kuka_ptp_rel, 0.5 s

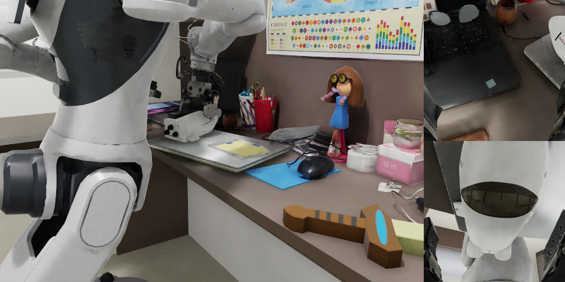R joints 4 -110 -17 -59 27 54 74, 289 159 85, -18 -3 -98, 38 -92 -4, 113. L joints 147 -81 -124 -130 65 -35 4, 249 349 142, 92 -27 -28, -28 -96 -1, 120. Camera -280 -885 337, 50 82 -27, 86 -52 0

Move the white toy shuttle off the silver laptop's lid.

R: PTP_REL {A1 -0.82, A2 -0.56, A3 -2.56, A4 0.47, A5 3.26, A6 -0.84, A7 -3.44}
R: GRIP(111.8)
